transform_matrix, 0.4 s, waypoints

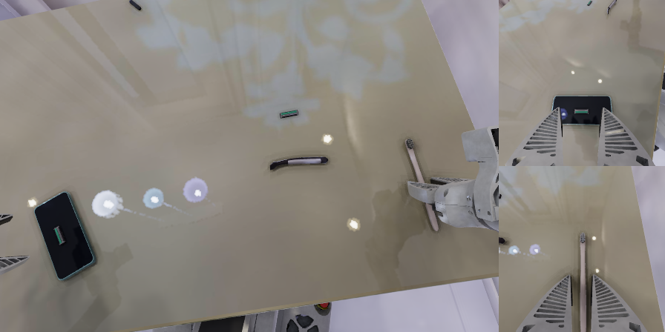R 566 -336 19, 32 11 -94, 33 -94 0, 35. L 331 349 109, 36 -31 -88, -73 -69 -6, 71. Camera 393 -101 580, 27 15 -95, 19 -98 -10
right matrix: 0.889 0.329 0.318 0.566 0.308 -0.944 0.113 -0.336 0.338 -0.003 -0.941 0.019; gripper: 0.035
left matrix: 0.585 -0.725 0.364 0.331 -0.656 -0.686 -0.313 0.349 0.477 -0.055 -0.877 0.109; gripper: 0.071

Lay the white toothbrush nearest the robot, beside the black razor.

right matrix: 0.889 0.327 0.321 0.566 0.307 -0.945 0.113 -0.336 0.340 -0.002 -0.940 0.020; gripper: 0.033
left matrix: 0.585 -0.725 0.363 0.331 -0.657 -0.686 -0.313 0.349 0.476 -0.055 -0.878 0.109; gripper: 0.072
